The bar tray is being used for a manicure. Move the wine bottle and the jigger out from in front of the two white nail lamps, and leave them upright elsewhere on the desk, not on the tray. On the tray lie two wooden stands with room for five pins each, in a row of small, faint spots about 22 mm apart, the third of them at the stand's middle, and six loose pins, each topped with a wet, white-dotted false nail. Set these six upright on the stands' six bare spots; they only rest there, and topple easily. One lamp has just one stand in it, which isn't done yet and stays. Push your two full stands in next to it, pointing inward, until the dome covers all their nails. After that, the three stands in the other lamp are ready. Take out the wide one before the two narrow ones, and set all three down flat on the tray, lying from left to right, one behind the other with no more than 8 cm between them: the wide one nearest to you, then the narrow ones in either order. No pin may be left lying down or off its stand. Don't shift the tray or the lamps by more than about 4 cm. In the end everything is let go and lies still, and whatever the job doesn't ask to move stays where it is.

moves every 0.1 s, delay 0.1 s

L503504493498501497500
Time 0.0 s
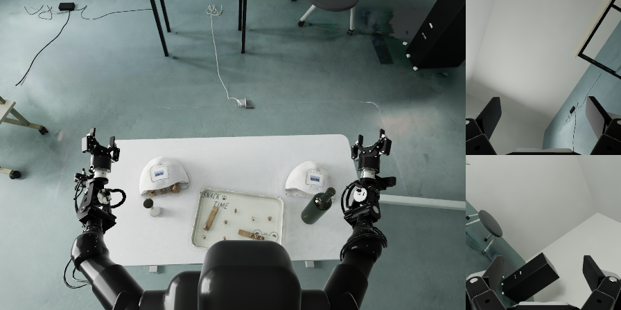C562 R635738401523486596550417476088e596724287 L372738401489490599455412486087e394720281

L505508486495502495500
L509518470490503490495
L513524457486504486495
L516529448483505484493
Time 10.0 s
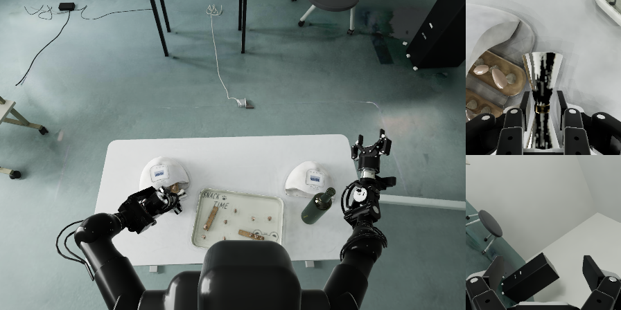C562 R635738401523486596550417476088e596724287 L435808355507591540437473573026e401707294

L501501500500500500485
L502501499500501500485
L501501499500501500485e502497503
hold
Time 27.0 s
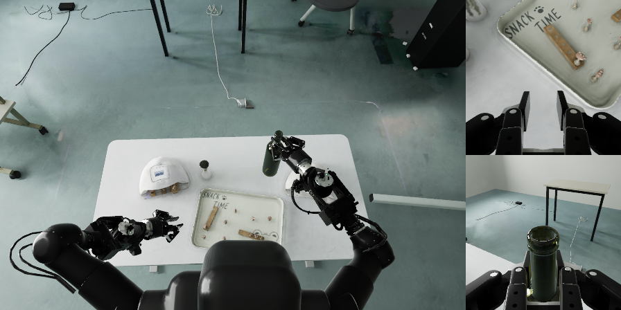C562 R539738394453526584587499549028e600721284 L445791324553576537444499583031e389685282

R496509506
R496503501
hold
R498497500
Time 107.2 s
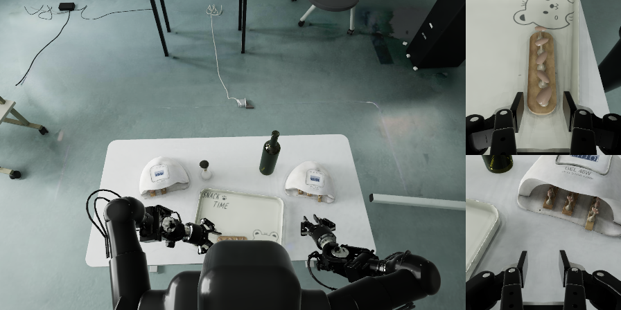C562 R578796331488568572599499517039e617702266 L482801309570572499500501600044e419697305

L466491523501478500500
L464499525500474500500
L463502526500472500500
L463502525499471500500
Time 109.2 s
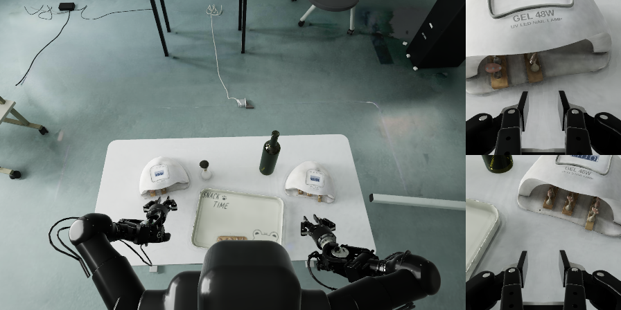C562 R578796331488568572599499517039e617702266 L424802354496572570400500494034e400702294

hold
hold
L499501504500498500500
L498502509500496500500
L495505517500491500500
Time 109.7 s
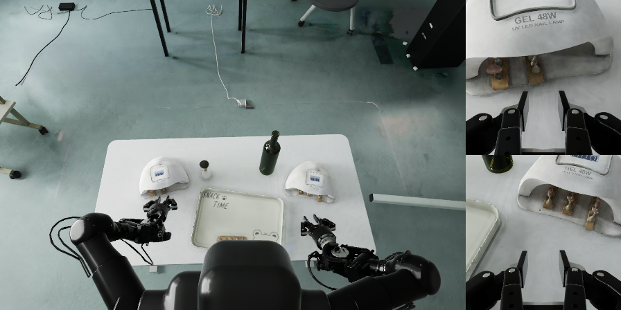C562 R578796331488568572599499517039e617702266 L424802355494572570400500492034e401702294

L493508524500488500500
L495510523500490500500
L496512519500492500500
L497511512499495500495
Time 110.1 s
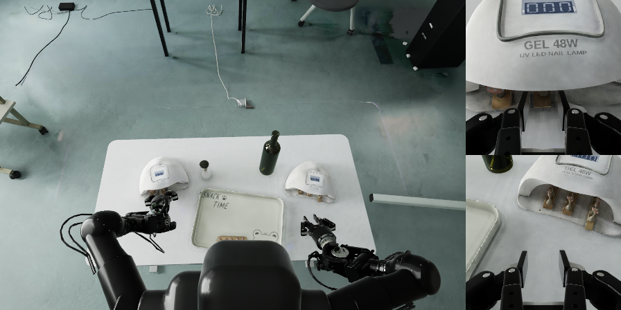C562 R578796331488568572599499517039e617702266 L421805364484571568403500477034e405707297

L499508507499498500495
L500504503500499500489
L501502501500500500491e497506496
L501501500500500500482e496506496
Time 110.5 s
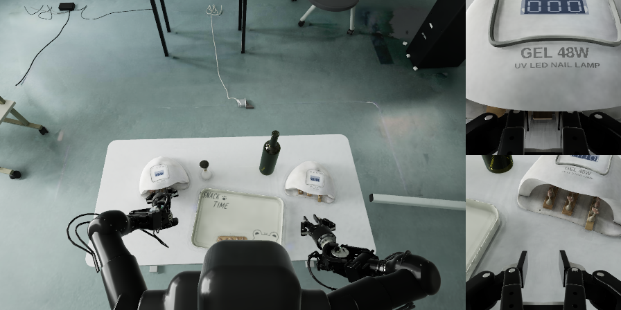C562 R578796331488568572599499517039e617702266 L421807367482572567404500473024e407710298

L496501499500499501486
L495501498499499501489
L496502498499500500489
L498501499500500500489
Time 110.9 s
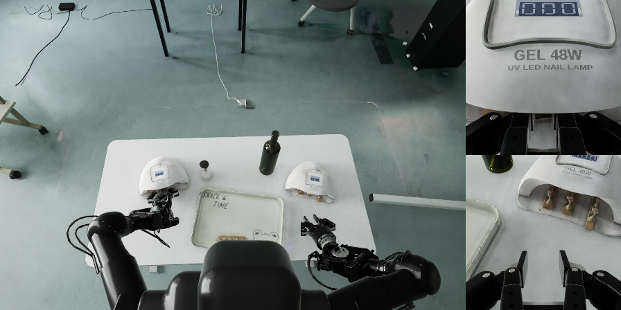C562 R578796331488568572599499517039e617702266 L421807367482572567404500473020e407711297

L498501499
L499501499
hold
hold
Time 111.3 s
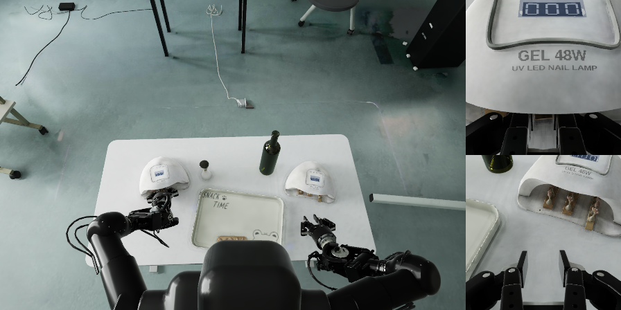C562 R578796330488568572599499517039e617702266 L420807367481571568404500473020e406711297

hold
L501498497
L501495495
L505495484
L509495475501502500490
L506496466501510499490
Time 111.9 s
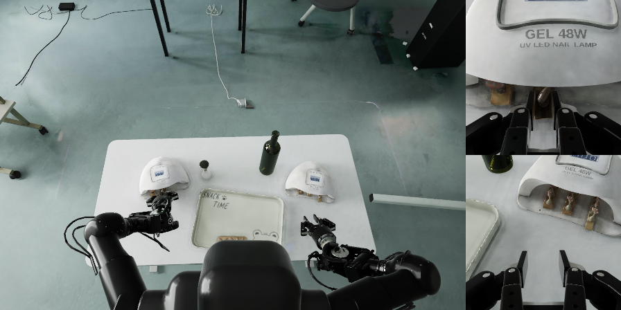C562 R578796330488568572599499517039e617702266 L421807361481572567404499473020e404709296

L500495461501516499490
L491496459501518500490
L491495461501519499490
L489491462501521499490
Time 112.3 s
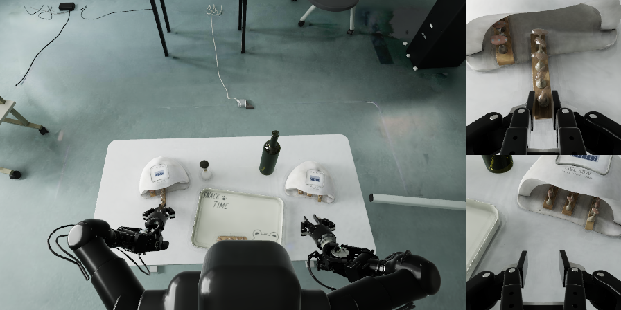C562 R578796330488568572599499517039e617702266 L422807344498572569400500498020e396705290

L489486464501523500490
L497486471501523500490
L507486479502523499490
L525489488502524499490
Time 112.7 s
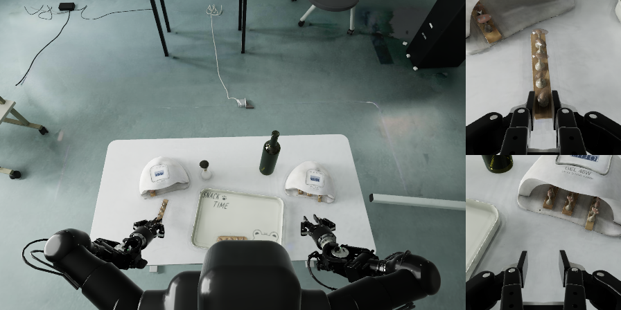C562 R578796330488568572599499517039e617702266 L421804329523572565406500533020e389698282

L536492495502524500490
L550493501502525499490
L555495502501525499490
L558495502501526499490
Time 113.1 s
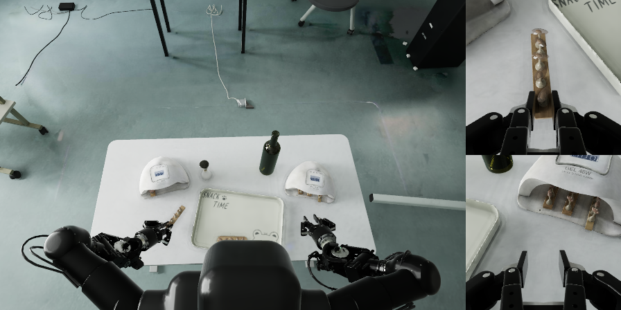C562 R578796330488568572599499517039e617702266 L438802324546572552425500566020e392696286

L558495502501527499490
L559495502502527499490
L559495502502527498490e522505520
L559495500501527498490e524506520
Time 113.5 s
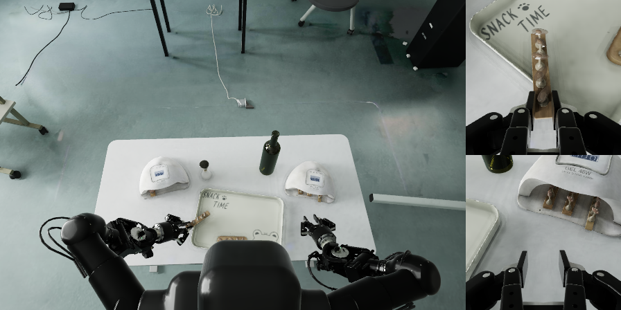C562 R578796330488568572599499517039e617702266 L457802323560572534450500587020e399696293

L556496501501526499490
L556496500501526499490
L556496500502525499490
L545501499501520499490
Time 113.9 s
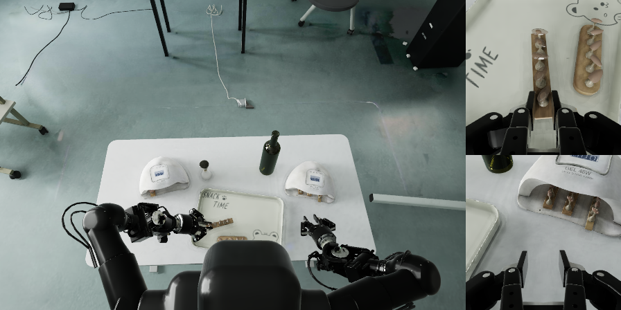C562 R578796330488568572599499517039e617702266 L478801323568572511484501599020e410699301

L536505499501516499490
L520509499501509499490
L511508499501504499490
L504504499
